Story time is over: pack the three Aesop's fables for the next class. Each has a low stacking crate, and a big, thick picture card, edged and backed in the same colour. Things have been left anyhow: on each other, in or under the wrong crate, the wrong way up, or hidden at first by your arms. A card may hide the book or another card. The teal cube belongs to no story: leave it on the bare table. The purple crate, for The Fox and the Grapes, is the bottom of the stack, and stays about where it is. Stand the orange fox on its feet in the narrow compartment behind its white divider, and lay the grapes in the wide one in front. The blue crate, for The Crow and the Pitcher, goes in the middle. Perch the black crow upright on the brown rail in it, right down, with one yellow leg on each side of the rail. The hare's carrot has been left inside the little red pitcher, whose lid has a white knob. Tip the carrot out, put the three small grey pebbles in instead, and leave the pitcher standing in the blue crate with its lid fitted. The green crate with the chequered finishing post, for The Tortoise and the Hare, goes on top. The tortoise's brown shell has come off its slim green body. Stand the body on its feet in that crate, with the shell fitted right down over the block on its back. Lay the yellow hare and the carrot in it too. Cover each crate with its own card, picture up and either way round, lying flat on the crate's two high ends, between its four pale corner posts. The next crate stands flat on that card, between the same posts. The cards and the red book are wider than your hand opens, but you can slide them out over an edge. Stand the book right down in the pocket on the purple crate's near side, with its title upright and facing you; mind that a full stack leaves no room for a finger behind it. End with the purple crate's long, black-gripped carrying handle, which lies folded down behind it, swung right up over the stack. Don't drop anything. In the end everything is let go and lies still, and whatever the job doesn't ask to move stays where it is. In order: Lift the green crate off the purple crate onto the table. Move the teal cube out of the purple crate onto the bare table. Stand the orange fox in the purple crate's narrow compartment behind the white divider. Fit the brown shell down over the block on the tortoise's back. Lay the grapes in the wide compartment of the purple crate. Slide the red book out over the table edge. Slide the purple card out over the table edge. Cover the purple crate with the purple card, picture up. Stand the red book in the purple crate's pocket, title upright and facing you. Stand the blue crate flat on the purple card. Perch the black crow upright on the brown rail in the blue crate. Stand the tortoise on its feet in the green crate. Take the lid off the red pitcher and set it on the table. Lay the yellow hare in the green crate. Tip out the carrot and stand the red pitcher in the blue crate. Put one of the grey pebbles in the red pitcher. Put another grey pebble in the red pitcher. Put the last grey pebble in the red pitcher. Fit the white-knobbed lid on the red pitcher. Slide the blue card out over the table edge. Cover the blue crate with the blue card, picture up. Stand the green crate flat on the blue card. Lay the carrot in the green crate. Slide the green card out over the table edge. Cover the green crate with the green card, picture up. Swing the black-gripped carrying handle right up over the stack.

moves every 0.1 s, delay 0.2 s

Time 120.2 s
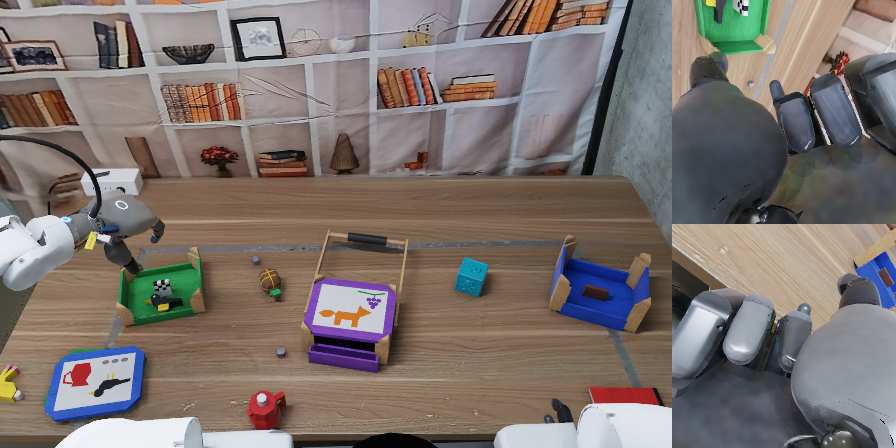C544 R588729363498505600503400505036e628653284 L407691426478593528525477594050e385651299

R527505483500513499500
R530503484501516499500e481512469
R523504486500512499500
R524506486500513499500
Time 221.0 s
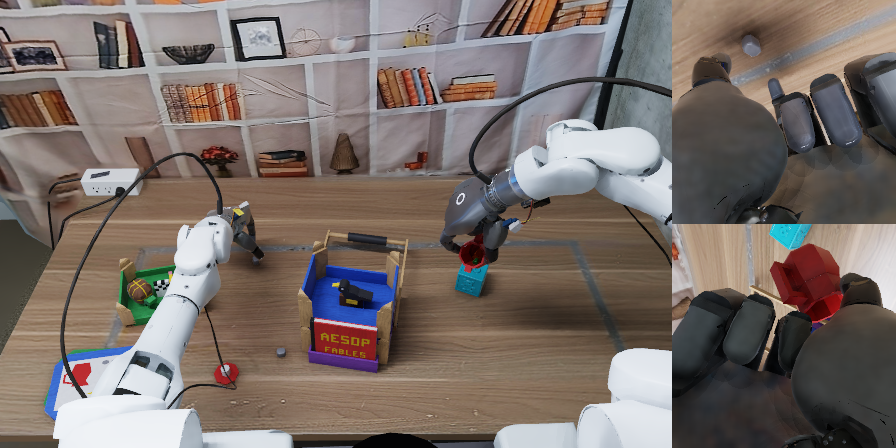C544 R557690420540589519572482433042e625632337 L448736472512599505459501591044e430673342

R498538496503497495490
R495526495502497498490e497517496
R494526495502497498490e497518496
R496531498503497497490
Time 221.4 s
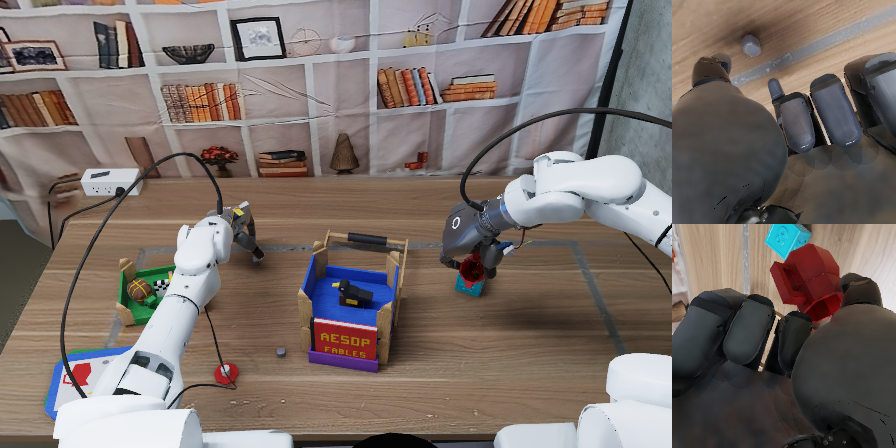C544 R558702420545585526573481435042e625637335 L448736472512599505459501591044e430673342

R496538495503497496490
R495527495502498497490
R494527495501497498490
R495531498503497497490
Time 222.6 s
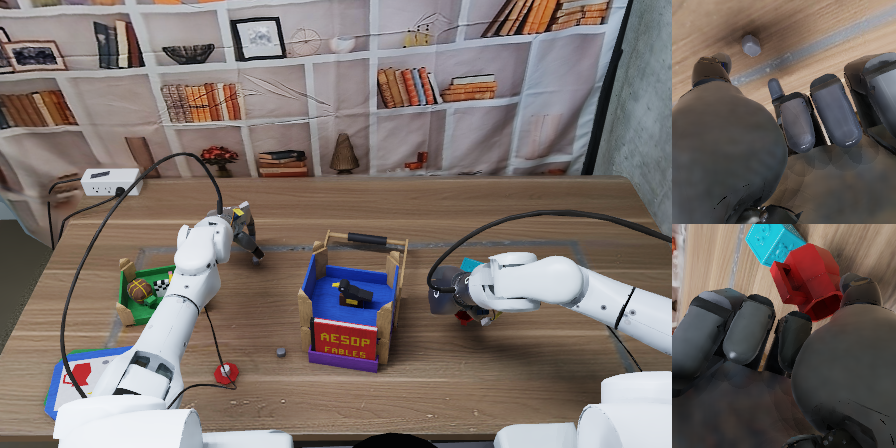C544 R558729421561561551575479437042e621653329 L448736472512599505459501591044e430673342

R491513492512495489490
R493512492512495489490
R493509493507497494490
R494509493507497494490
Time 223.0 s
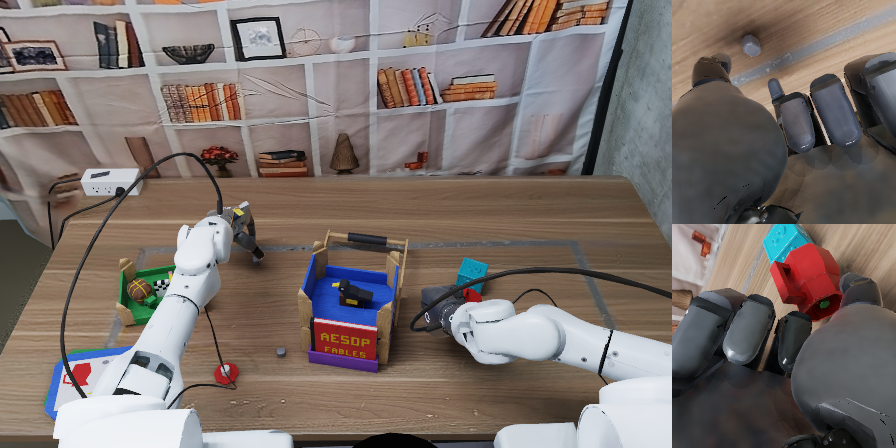C544 R557732421565537566575480437042e619659326 L448736472512599505459501591044e430673342

R496505498512496490490
R496509494512496488490
R495511492512496488490
R495509493513496488490
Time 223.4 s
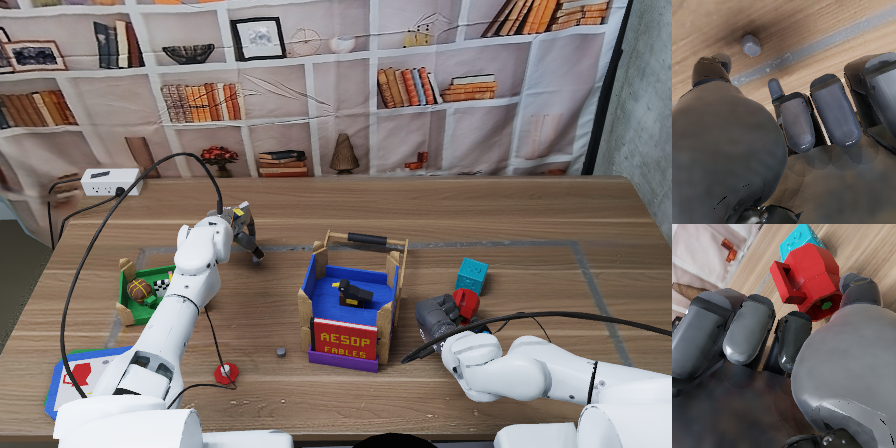C544 R556734420566517574575480437042e616665323 L448736472512599505459501591044e430673342

R496510493513496488490
R497509494506498493490
R498507496
hold
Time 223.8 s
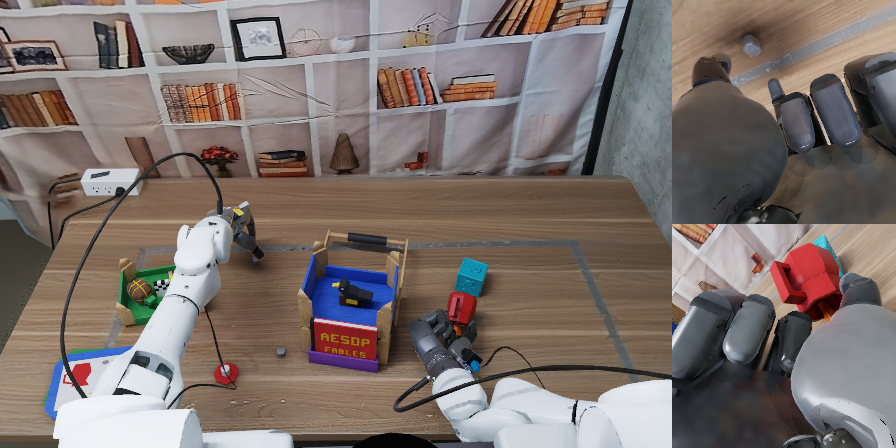C544 R555737418563495578575479438042e612671320 L448736472512599505459501591044e430673342

R499498501
R499498501
R499498501
hold
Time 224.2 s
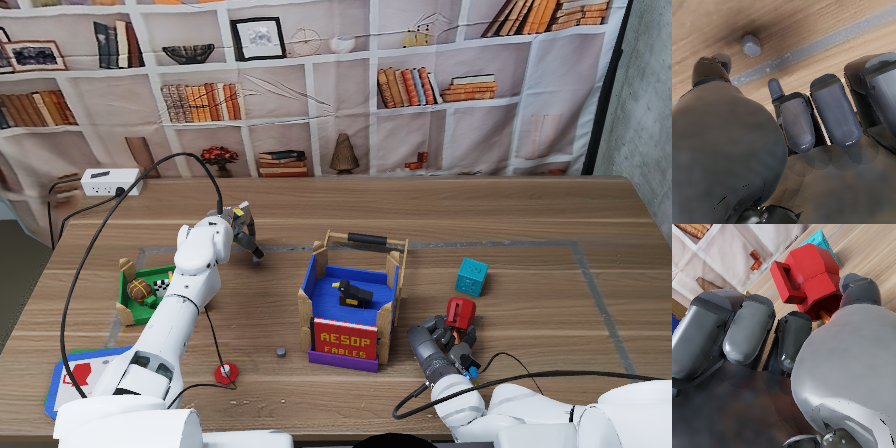C544 R555737418563495578575479438042e612671320 L448736472512599505459501591044e430673342

hold
hold
hold
hold
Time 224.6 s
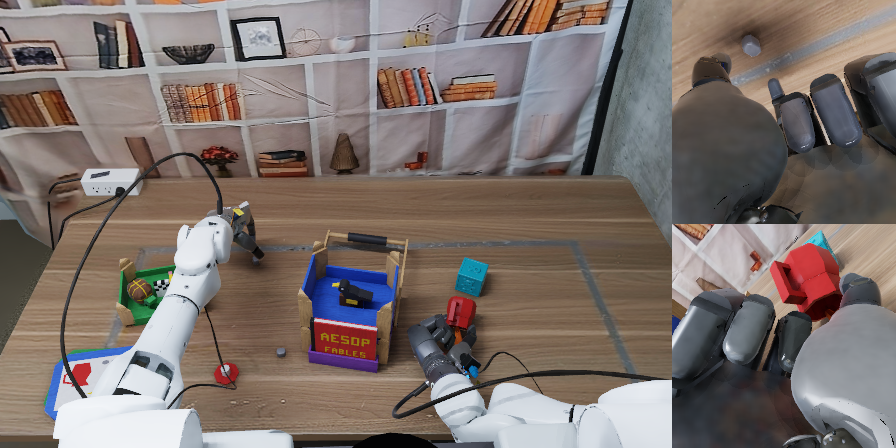C544 R555736418563495578575479437042e612671320 L448736472512599505459501591044e430673342

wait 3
R503498506
R505495511
R505484510
R504475504
R501466502499502504490
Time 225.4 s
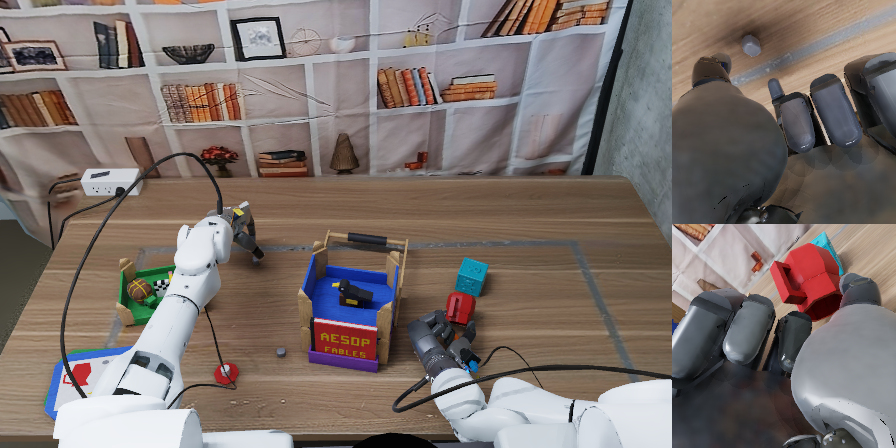C544 R556734421563495577575479438042e613669321 L448736472512599505459501591044e430673342

R500461502497504509490
R500458503496505513490
R500458503495506515490
R501460503494507515490
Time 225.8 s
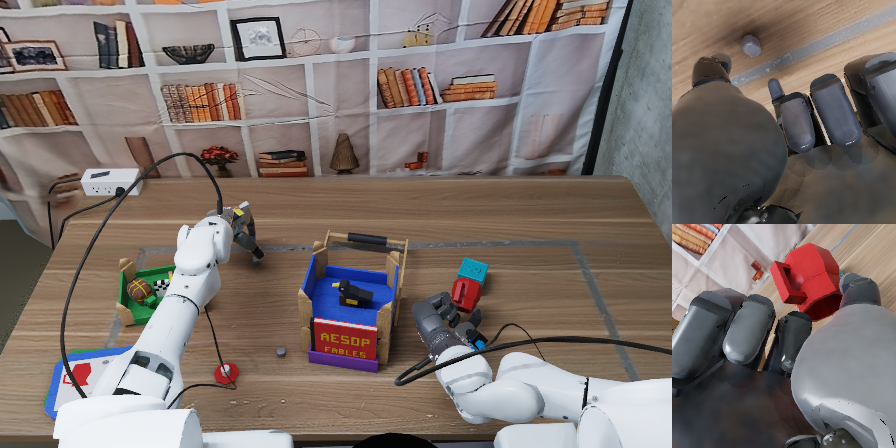C544 R556721420567507574574484435042e617664323 L448736472512599505459501591044e430673342

R501459504494508516490
R501459505495508516490
R500459505496507515490
R498462505495507515490
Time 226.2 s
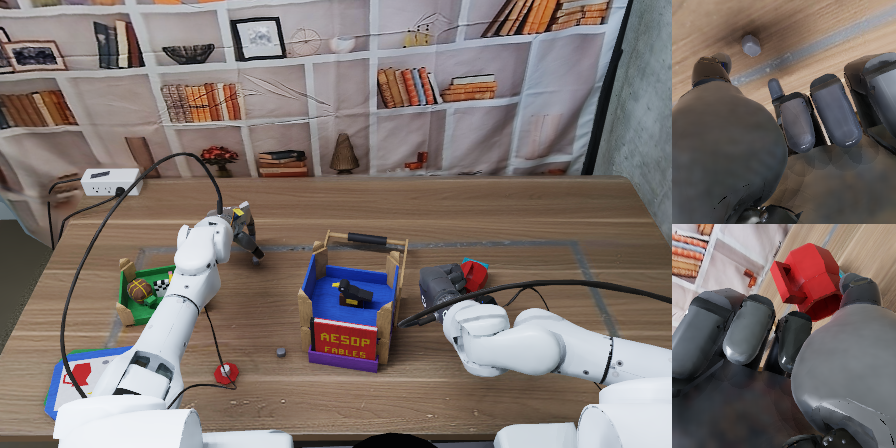C544 R556706420570534563569493428042e621655326 L448736472512599505459501591044e430673342

R497464504494508515490
R494467505495508515490
R491471505495508516490
R486477503494508516490
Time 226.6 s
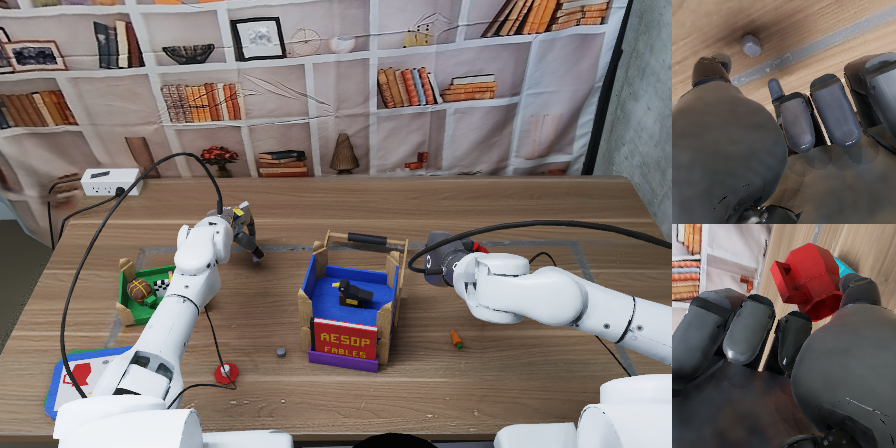C544 R554695420567553552562498422042e623650329 L448736472512599505459501591044e430673342

R483480503494508516490
R479486503494508516490
R476489503494508516490
R472494502493507516490
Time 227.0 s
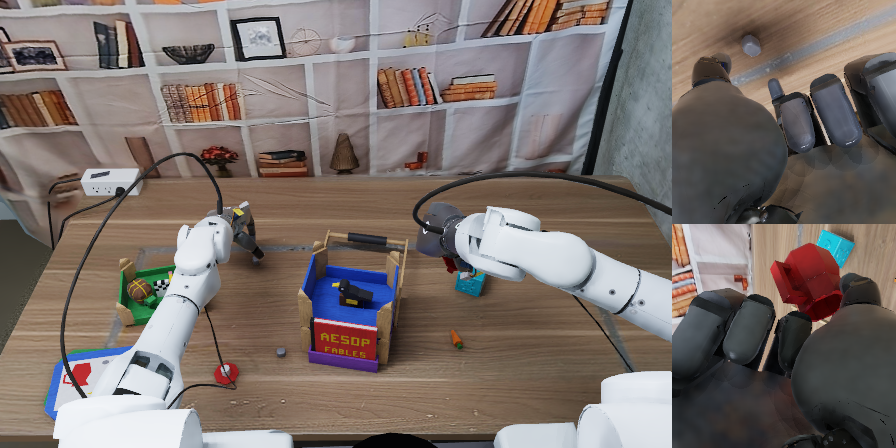C544 R545688420556574536552503415042e619651334 L448736472512599505459501591044e430673342

R470496502493508516490
R468499501493508516490
R466500500493507516490e487505514
R466501500493508516490e489501514
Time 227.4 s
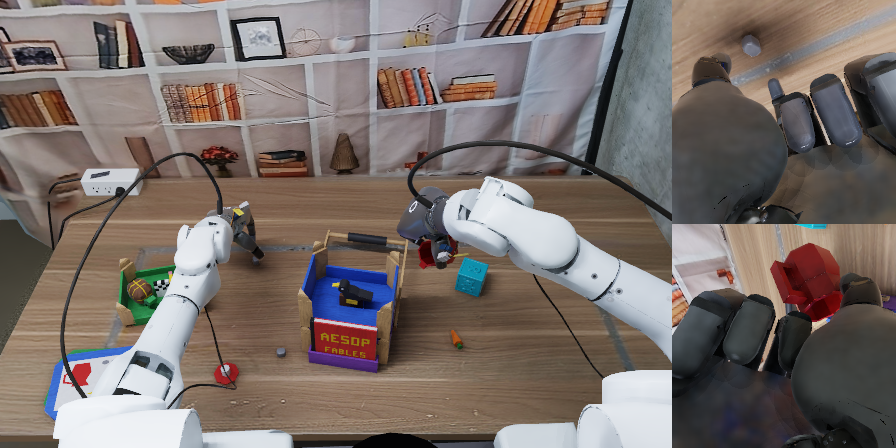C544 R535686419543587524543504410042e614655339 L448736472512599505459501591044e430673342

R467500501493508515490
R465502499493507516490
R466502499492507516490
R466503498492507516490e487505509
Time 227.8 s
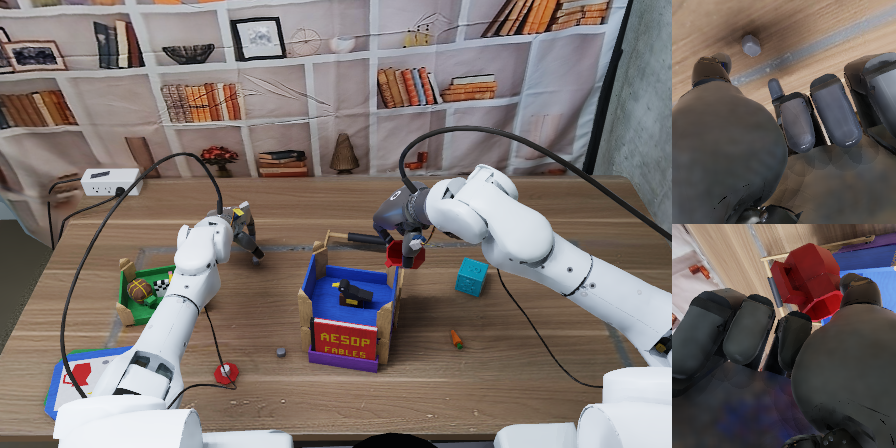C544 R521686419524597511532502405042e608658344 L448736472512599505459501591044e430673342

R466502499492508516490e489503508
R468503500493508516490
R467504500493507516490
R470508499492507516490
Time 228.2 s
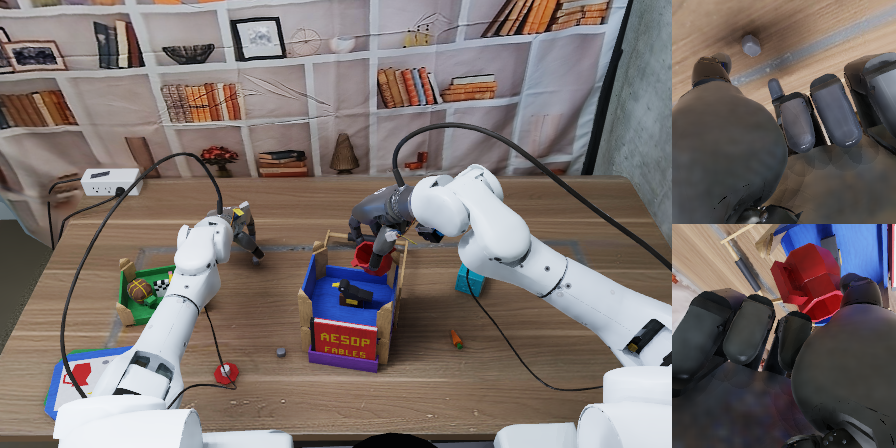C544 R507686418501600498522498402042e601662346 L448736472512599505459501591044e430673342

R472509499492508516490e488513497
R477513499491508516490e491514492
R480517498492507515490
R487523499492508515490
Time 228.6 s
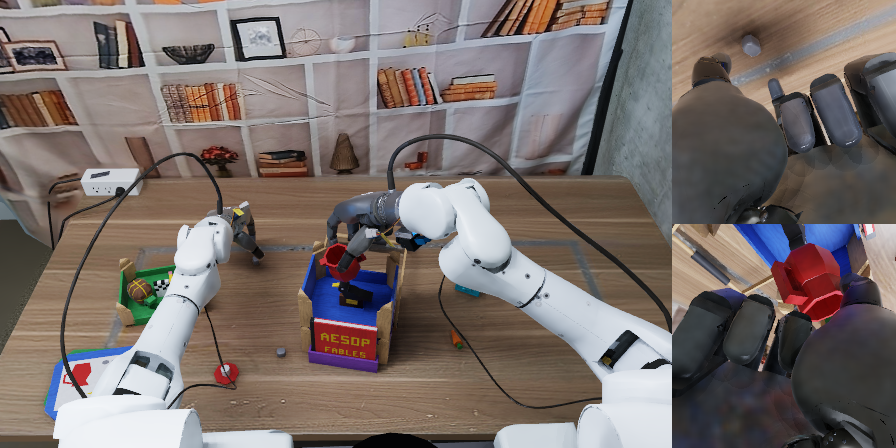C544 R495688417478597488513490401042e595669344 L448736472512599505459501591044e430673342

R494526499493507513490
R499524499494506510490
R501520499495504507490
R501516500497503505490
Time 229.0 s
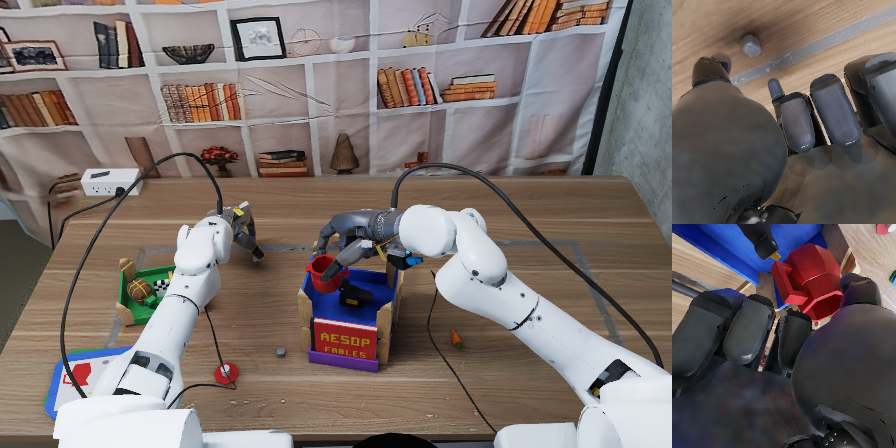C544 R491697417458589481507482402042e593676336 L448736472512599505459501591044e430673342

R502514500498503504490
R501512499498502504490
R501511499498502503490
R501510501498502503490
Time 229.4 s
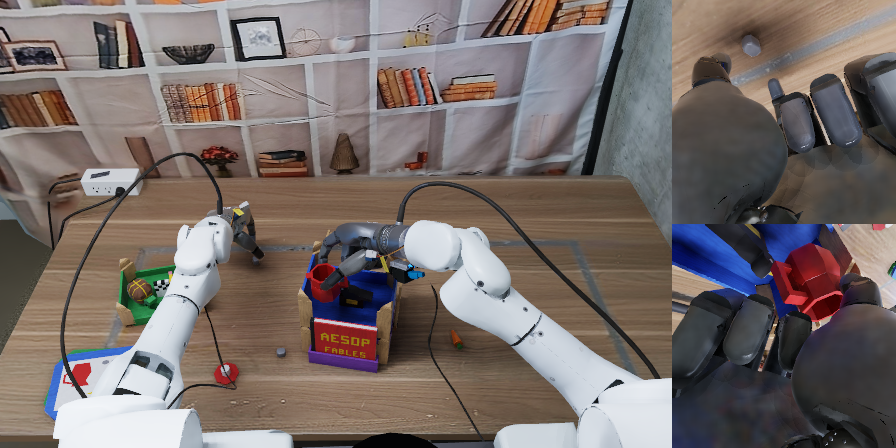C544 R491700416453586480505480402042e592679332 L448736472512599505459501591044e430673342

R501510500498502503490
R501510500498502503490
R501507500
R501504500
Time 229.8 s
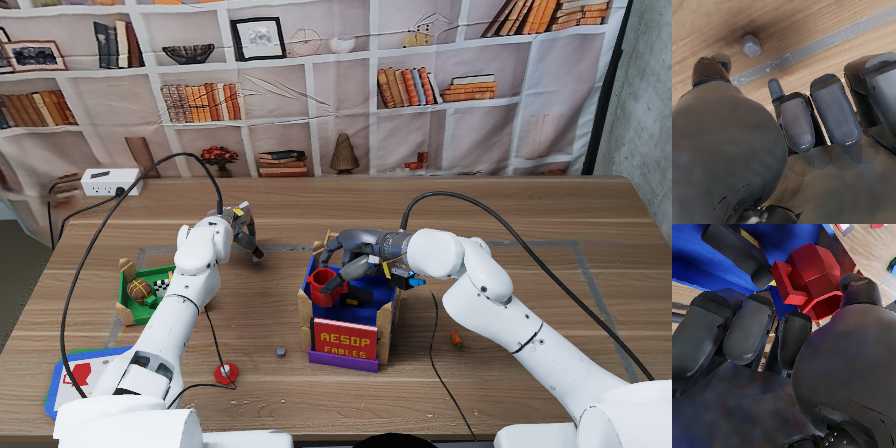C544 R491703417449584479504478402042e592681329 L448736472512599505459501591044e430673342

R501502501
hold
R501502500
hold
hold
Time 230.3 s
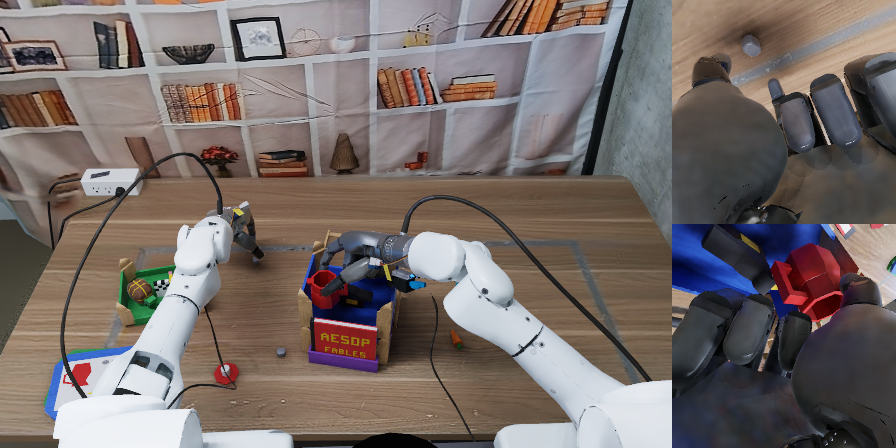C544 R491704417449583479504478403042e592682328 L448736472512599505459501591044e430673342

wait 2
R500501499
R499502498500501499490
R500504498
R498506498
R499506499
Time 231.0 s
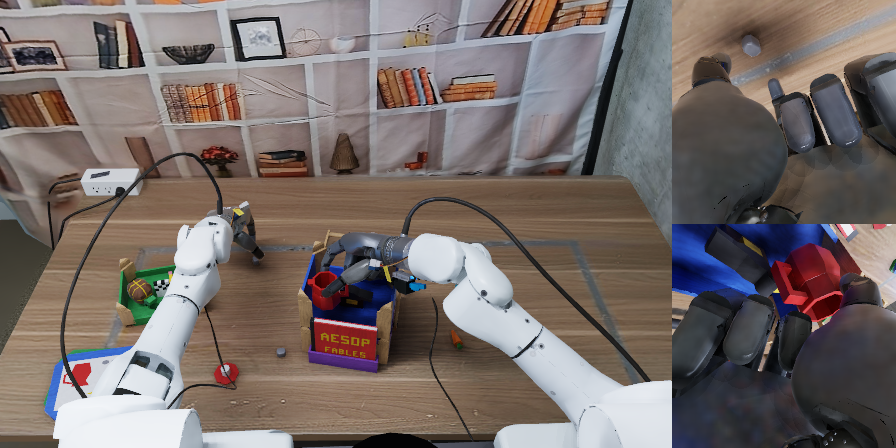C544 R491705416449584480502478403042e592682328 L448736472512599505459501591044e430673342

R499508499
R499508499
R499507499
R499507499
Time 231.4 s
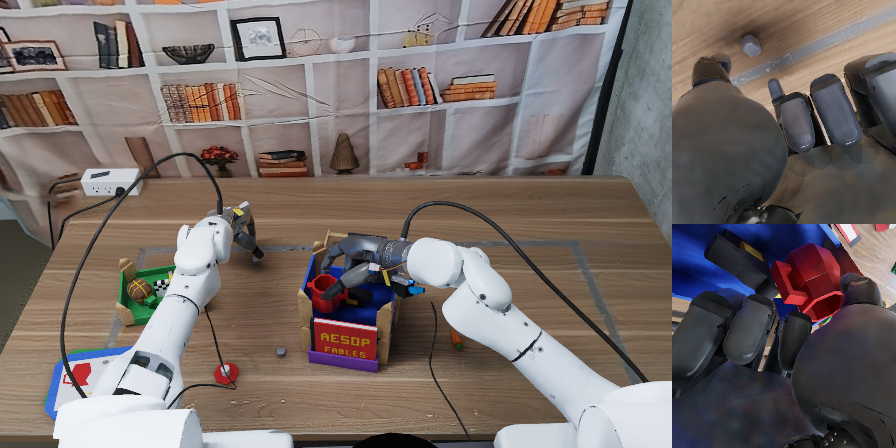C544 R491708417449584480502478403042e592682327 L448736472512599505459501591044e430673342

R499508499
R499508498
R499507498
R499507499
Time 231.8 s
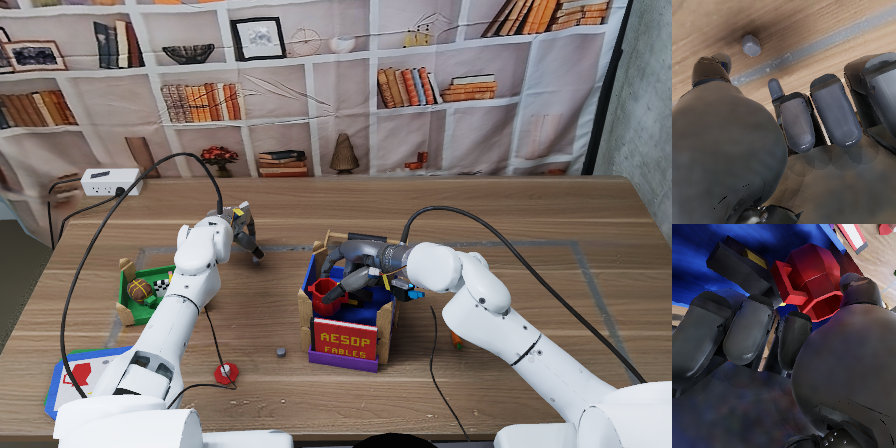C544 R491710416449584480502478403042e592683326 L448736472512599505459501591044e430673342

R499507499
R498508499
R498508499
R499507499
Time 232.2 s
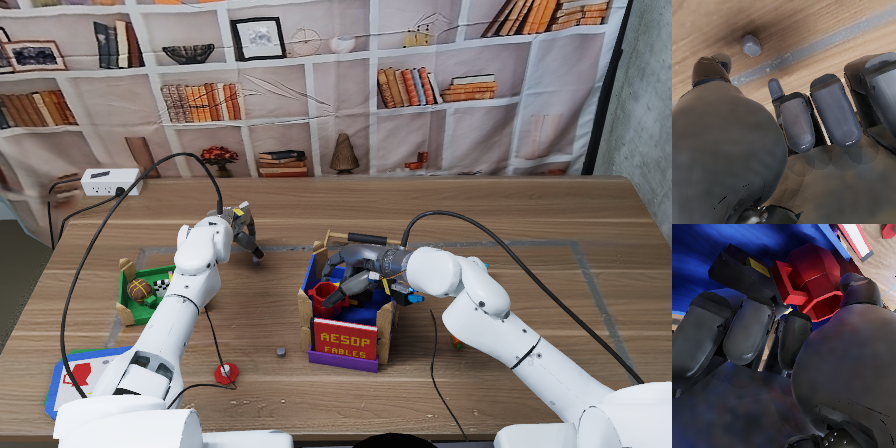C544 R491713417449584480502478403042e591683325 L448736472512599505459501591044e430673342

R499505499
R499504499
R498504499
R498504498
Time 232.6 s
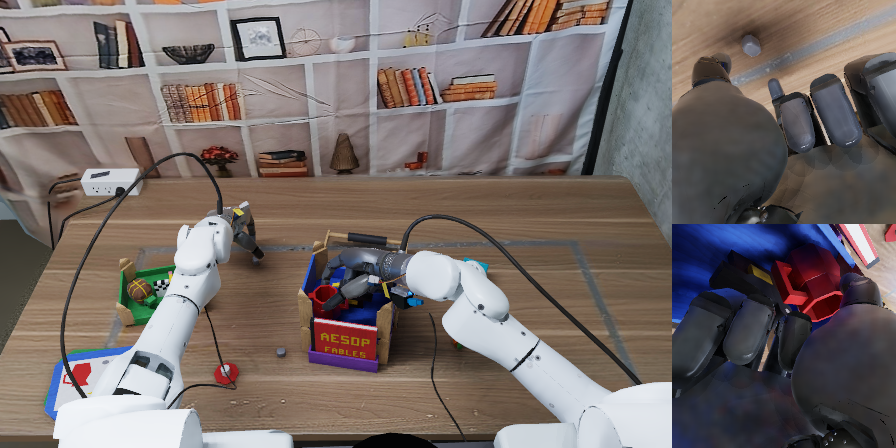C544 R491715417449584480502478403042e591683325 L448736472512599505459501591044e430673342

R499503498
R499502498
R499502498
R499502499
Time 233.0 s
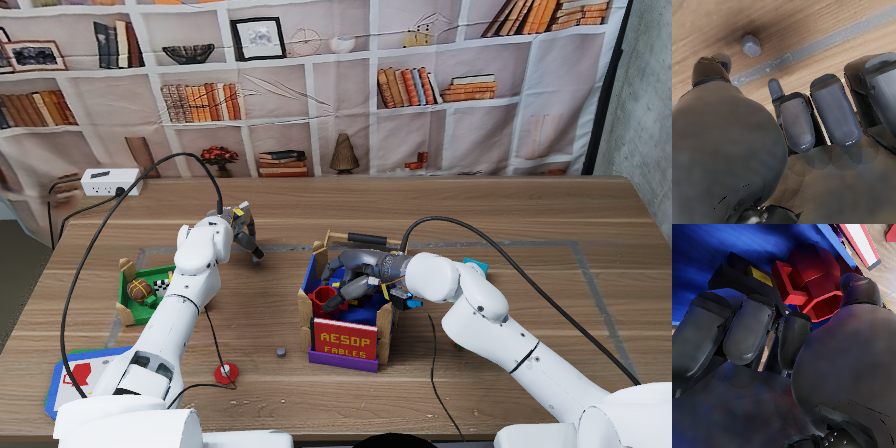C544 R491715417449584480503478402042e591683325 L448736472512599505459501591044e430673342

R499502499
R499502499
R500500500
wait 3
R500500500500500500514
R500500500500500500513
R500500500500500500508
hold
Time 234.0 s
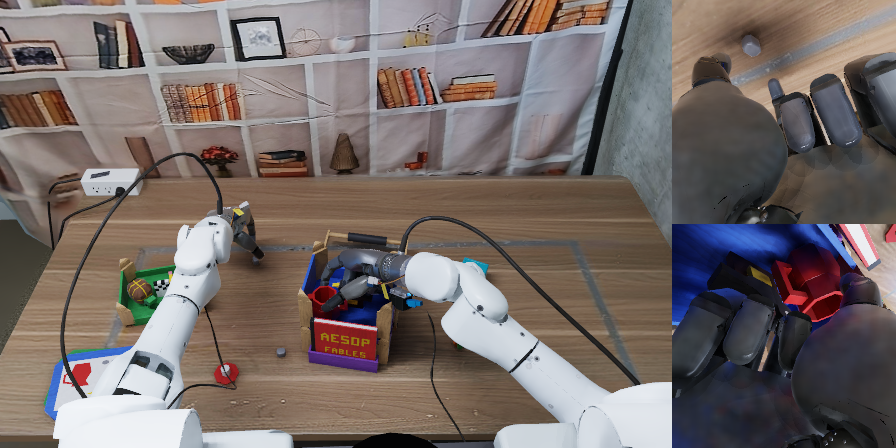C544 R491715416449584479503478403049e591683325 L448736472512599505459501591045e430673342

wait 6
L500503500499496500500
L499506499499491500500
L502507498499491500500
L504509497500495500500
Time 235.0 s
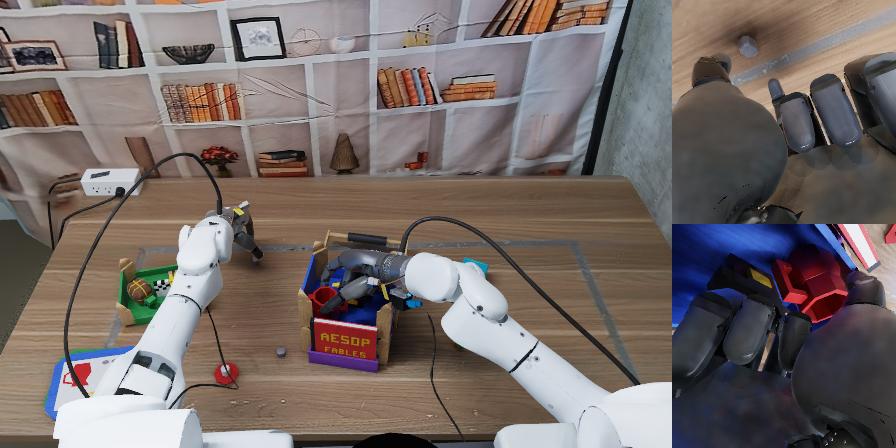C544 R491715417449584479503478403050e591683325 L446736473511599505453501588045e432674342

L503509498500497500500
L501510498499496500500
L500511497499496500500
L501508498
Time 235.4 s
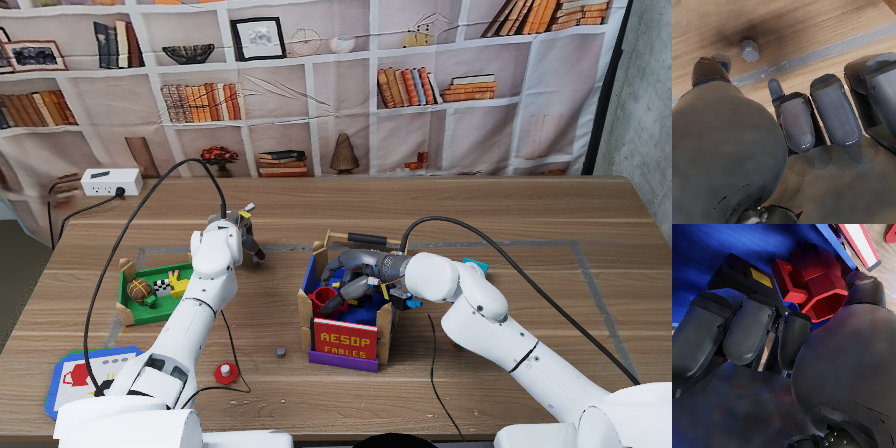C544 R491715417449584479503478403050e591683325 L447739472511599506446501584045e435675342

L500508499
L500509499
L501509499
L502508500
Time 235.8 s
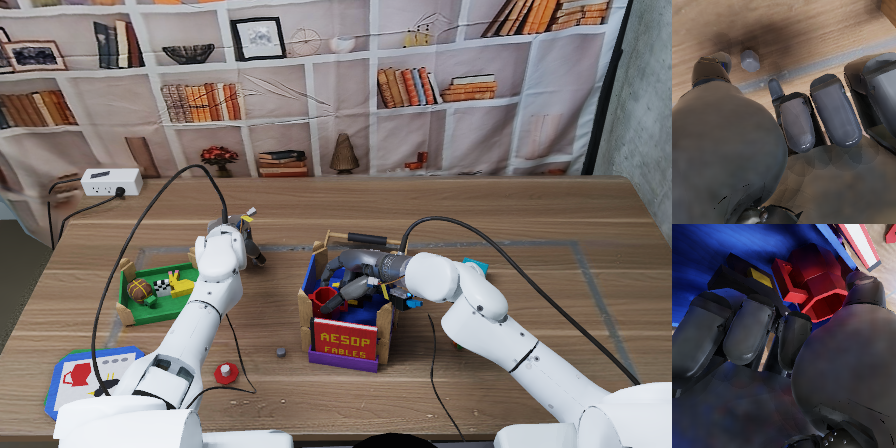C544 R491715417449584479503478403050e591683325 L447742472510599505445501583045e436675342

L502507500
L502504499500499499466
L501501500500499499466
L501501500500500500490
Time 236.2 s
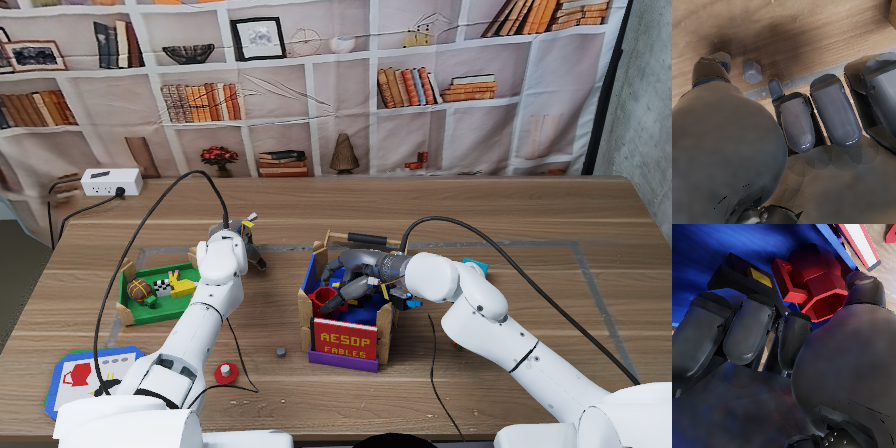C544 R491715417449584479503478403050e591683325 L447744472511599506445501583025e437675343

hold
hold
hold
hold
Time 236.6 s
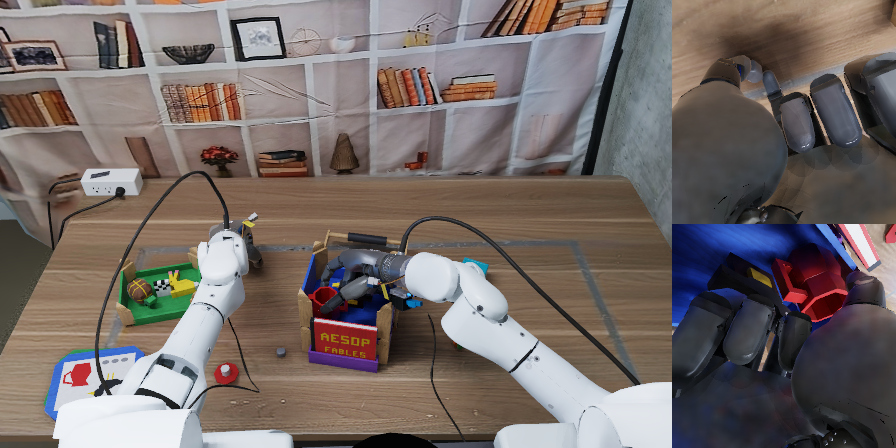C544 R491715417449584479503478403050e591683325 L447744472511599506445501583016e438675343

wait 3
L500500499500500500511
L500500500500500500511
L501500501500500500505
L502500502
L502499502500500500490
L502498502500500500490
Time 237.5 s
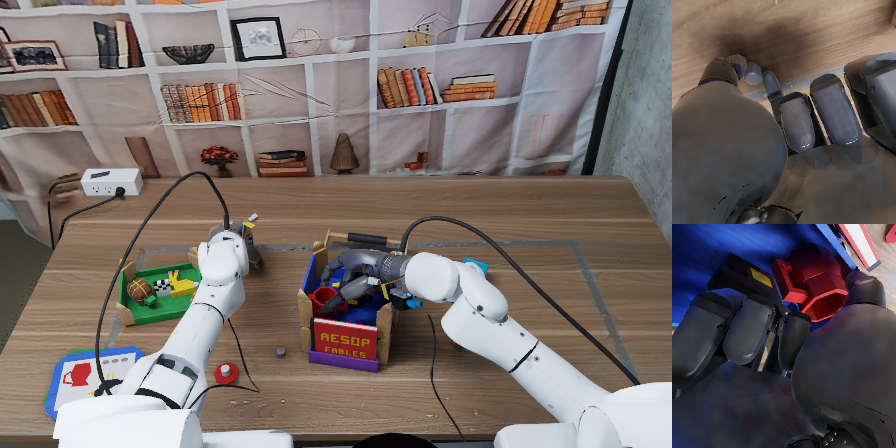C544 R491715417449584479503478403050e591683325 L448745472511599505444502583020e438675343

L501498501
L500498501
L499498501
L499498501
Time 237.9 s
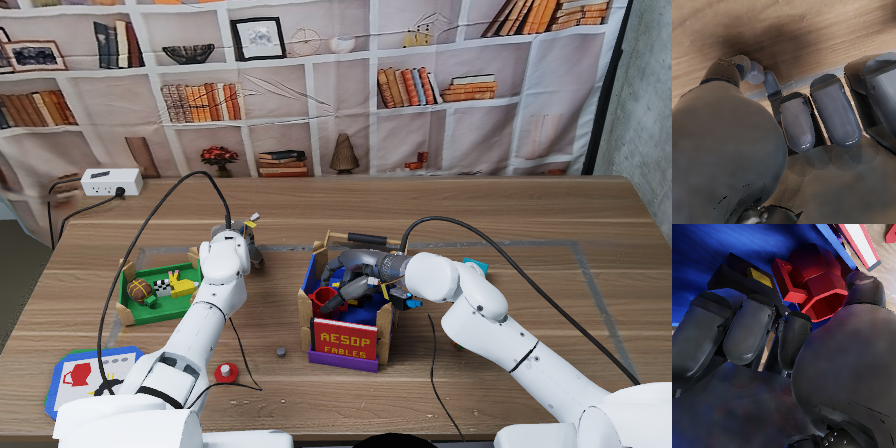C544 R491715417449584479503478403050e591683325 L448745472511599505445502583016e438674343

L500498501
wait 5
R500494501 L500485500500501500500
R500487502 L500470500500502500500
R500487502 L499471501
R500472502 L499464498500504500500
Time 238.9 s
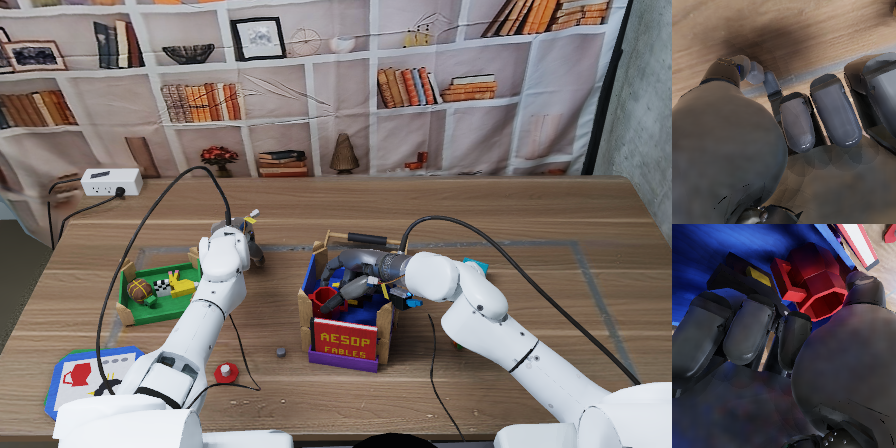C544 R491714417449584479503477403050e591683326 L449739472511599505446502584016e436674343

R500457501 L501453494500506500500
R509446503502501500500 L508446485502507500500
R519447502502502499500 L517452474501508500500
R529470500502504498500 L520470469500507500500
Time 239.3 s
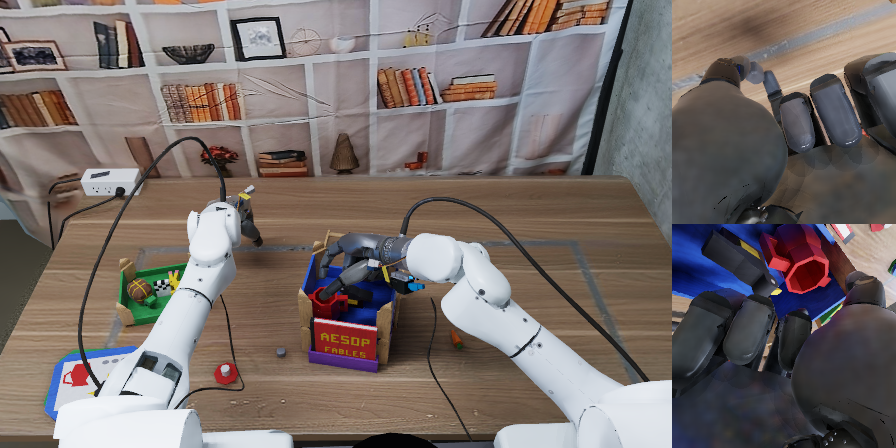C544 R492699416449583479502477403050e593681329 L450721470511599504452502588016e431675340

R534489499502504498500 L518479471501505500500
R537504496500504498500 L517486470500504499500
R525504496500503498500 L512492479
R525506497500503498500 L511492480500503500500e491503490
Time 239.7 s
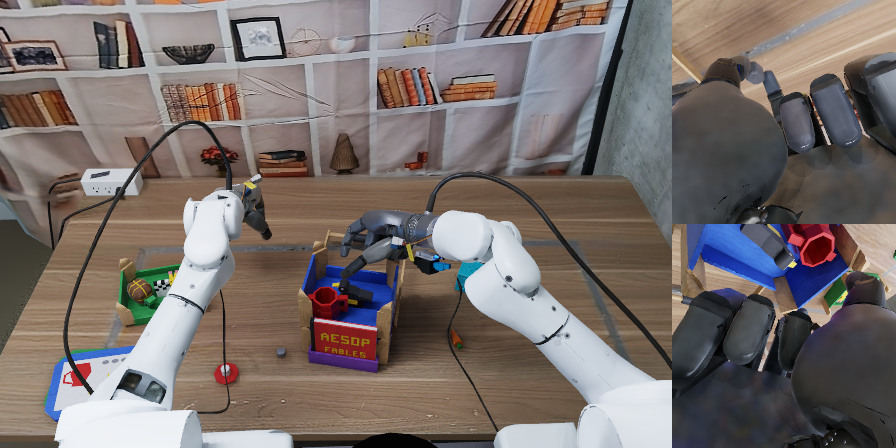C544 R506692416450585484496479402050e599678327 L460710457512599503460502592016e425678333

R529509496500503499500 L514489475500504500500e490503488
R536512496500504498500 L519487471500505501500
R525509496500503498500 L514493479
R525509497500503498500 L514493479500503500500
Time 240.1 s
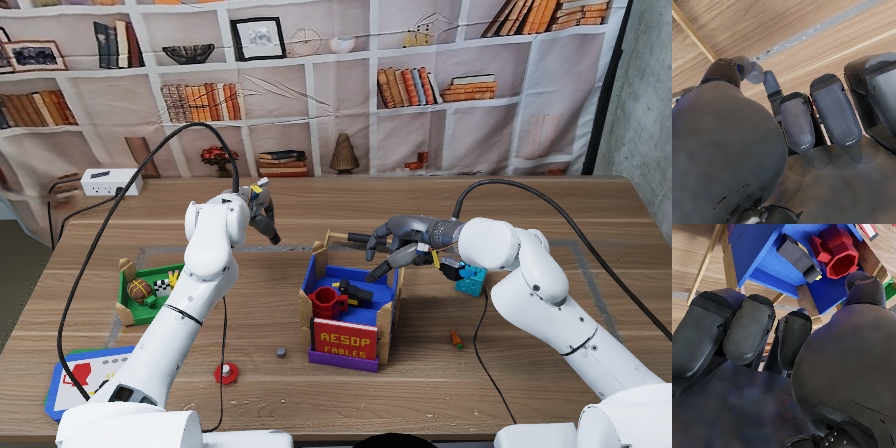C544 R515695416451586486492480402050e604677321 L465705450512599503464502593016e423679330

R530509496500503499500 L515491474500503500500
R537512496500505498500 L519488470500504500500
R526509497500504498500e513493483 L514493478500504499500
R524509496500503498500e512492484 L514492479500504499500
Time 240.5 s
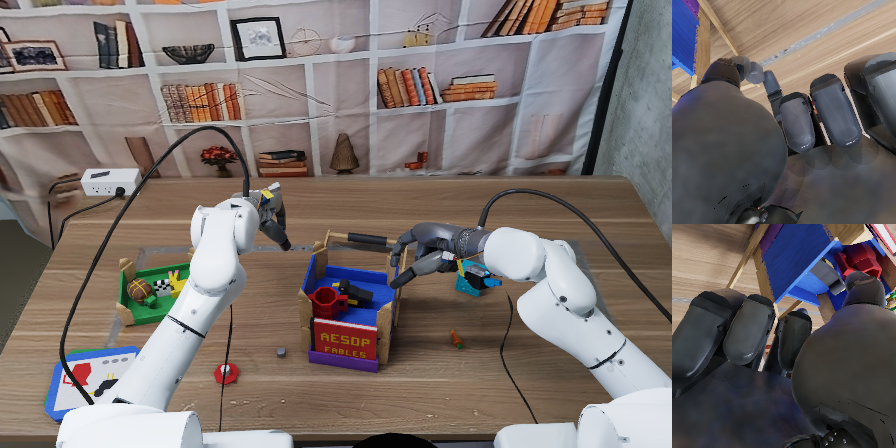C544 R528698415453587489487481403050e610675312 L472700440512599503468501595016e422681326

R530509496500503498500 L515490475499504500500
R536512495500504498500 L519486472500504500500
R526510497500503498500 L514492480
R527511496499503498500 L515495478500504500500e492498496
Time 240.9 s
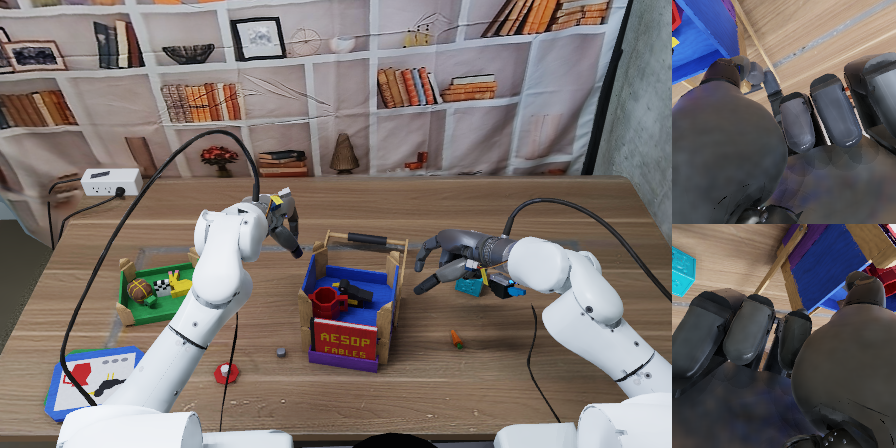C544 R537700414454588492483483403050e614673306 L477696432512599502473501596016e421682324

R531511496500504498500 L517496472499505500500e490497496
R538513497500505498500 L521494468500506501500
R526510496499503499500 L515496479500504500500
R527510497499503498500 L510513486500504500500
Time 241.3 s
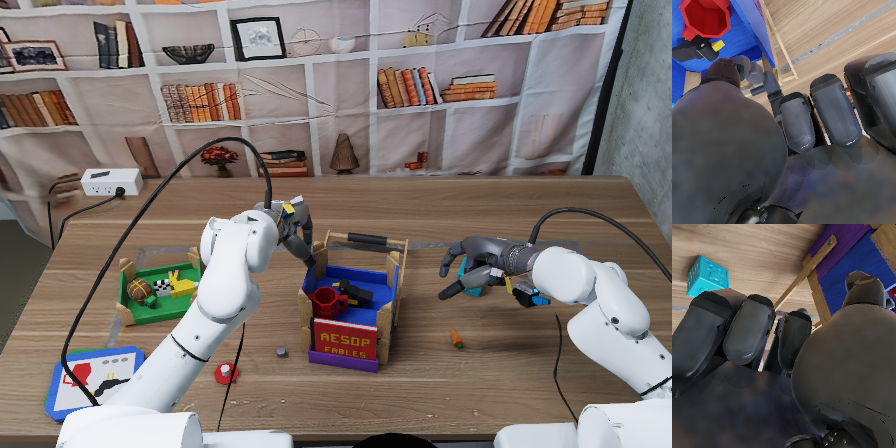C544 R549704413456590495478483404050e617671298 L485692421512599502479501598016e419682321

R532510496500504498500 L505528490500505500500
R539513496500505498500 L505538488498506500500e488502481
R526510496500503499500 L501528492498503501500e491500488
R525510496500503499500 L498523496
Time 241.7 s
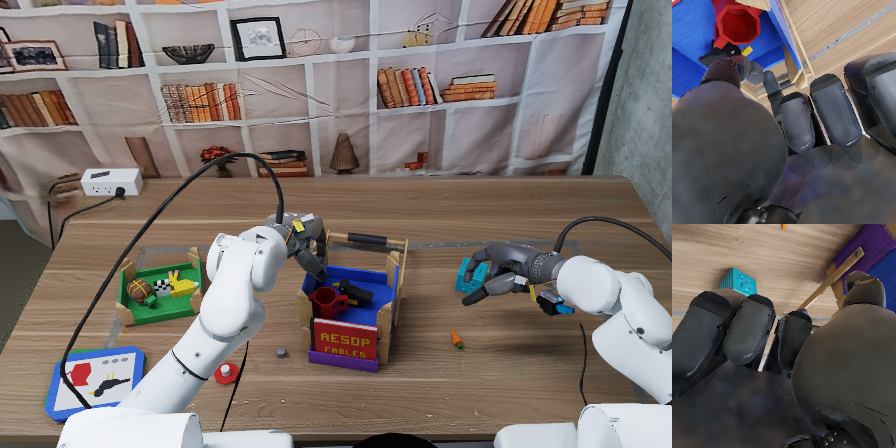C544 R561707412458591497474485405050e618670292 L488701418513599501485501599016e418683317

R530510496500504498500 L500522498
R539513496499505498500 L499528497
R525509497499503499500 L499520497
R526509497500504498500 L499511497
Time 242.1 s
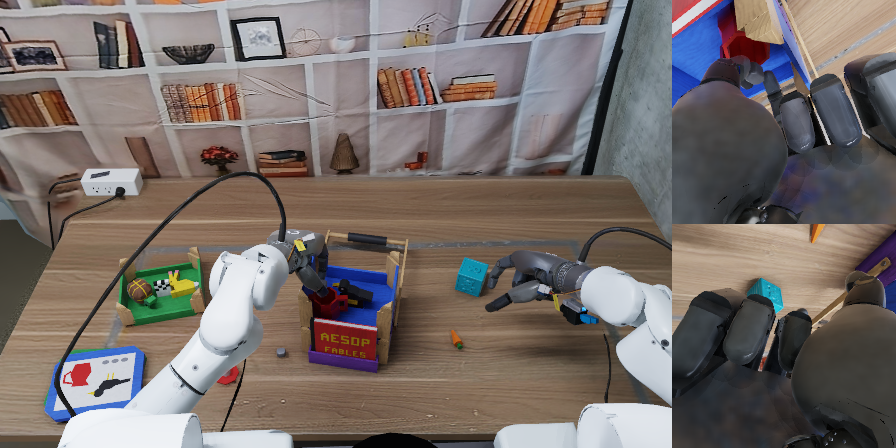C544 R571710411460591499470486406050e619669287 L488707418513599502486500599016e417683314

R530510496501504498500 L499504499
R538513495500505498500 L499503500
R526510496499503499500e503494492 L499503499
R526509496499503499500e503494493
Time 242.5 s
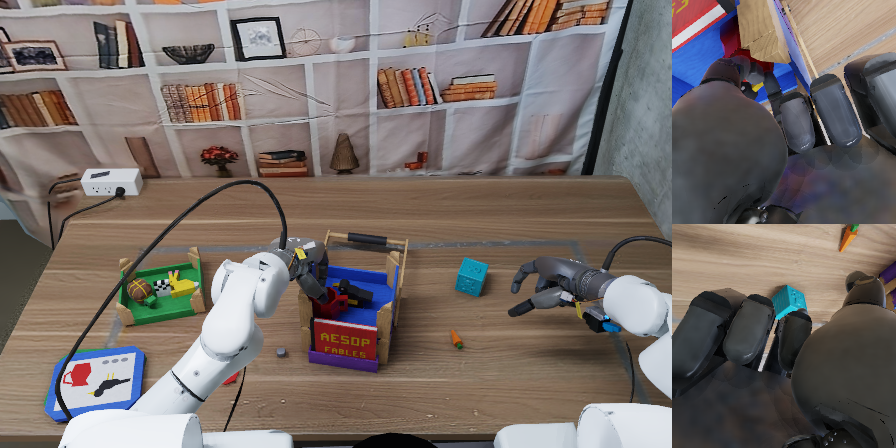C544 R583714411462592502465487407050e619667282 L488710417512599500486501599016e417684312

R531510496500504498500
R538513495500505498500
R525509496500503499500
R526509496500503498500
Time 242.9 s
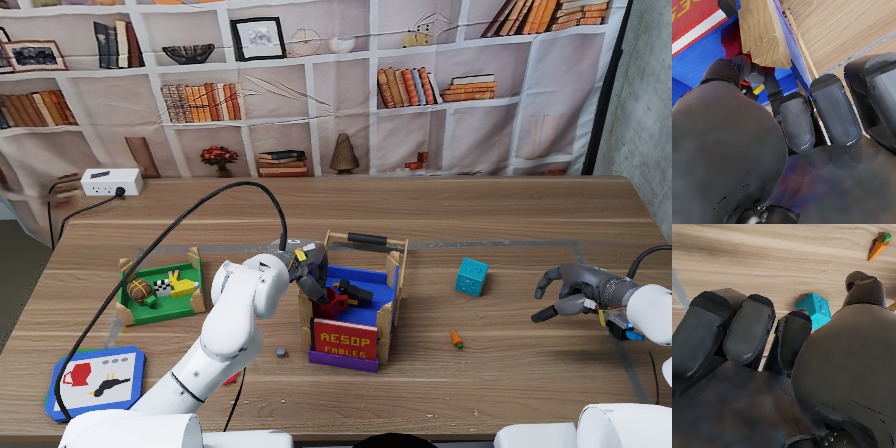C544 R593717410464593504461489409050e620666280 L488710417512599500486501599016e417684312

R531510496500504498500
R539513495500505498500
R525509496500503499500
R525509496499503499500
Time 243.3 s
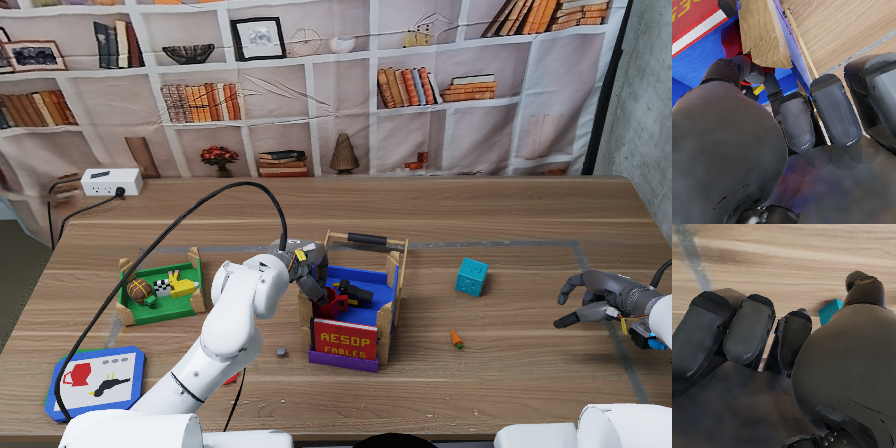C544 R604720409466594507457491410050e620665278 L488710417512599500486501599016e417684312

R531510496500504498500
R539512496500505498500
R525508496500503499500
R525508496500503498500
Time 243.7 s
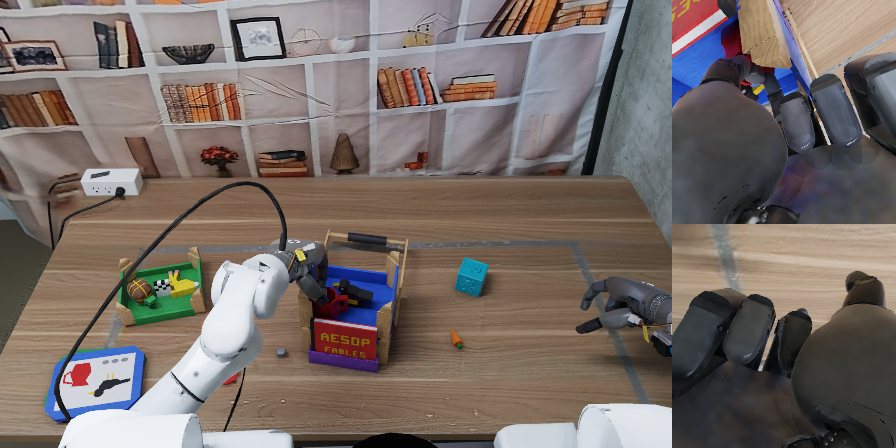C544 R615723408468594508453492412050e620665277 L488710417512599500486501599015e417684312

R531509497500504498500
R538513495500505498500
R525508497500503499500
R525507497500503498500
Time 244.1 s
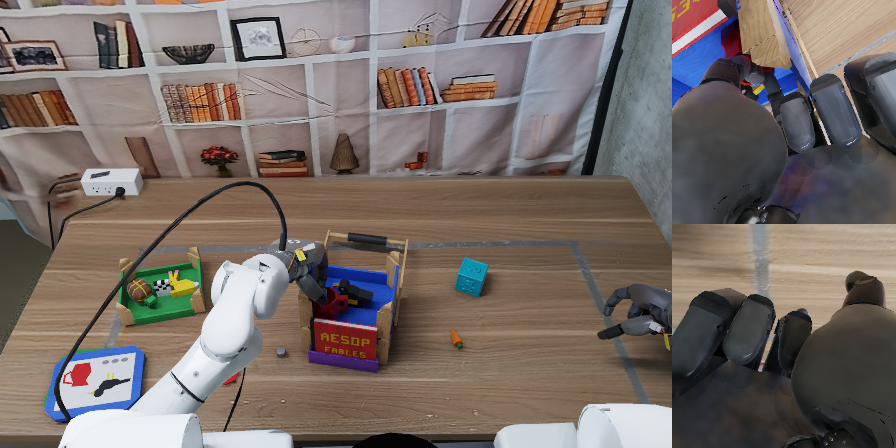C544 R626727407471595510448493415050e620664277 L488710417512599500486501599015e417684312

R531508498500503498500
R538510496500505498500
R526506498500503499500
R525507498500503498500
